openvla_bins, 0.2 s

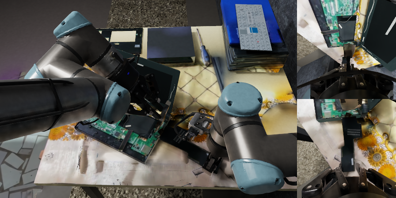R 189 180 717, 6 58 81, 59 -68 45, 54. L 26 34 676, 65 63 42, 49 -77 40, 19. Camera 716, -6 -59 -81

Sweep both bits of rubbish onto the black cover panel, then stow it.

128 128 128 128 128 128 43 134 131 126 124 135 125 0
